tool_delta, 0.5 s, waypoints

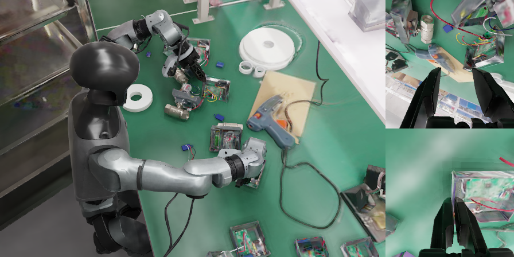R 145 934 483, -3 100 3, 37 -2 93, 2. L 25 835 792, 54 82 -20, -21 36 91, 40. Camera 972, 0 82 58, 100 0 0

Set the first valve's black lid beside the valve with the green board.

R498498515498500500498 L500500500500500500500
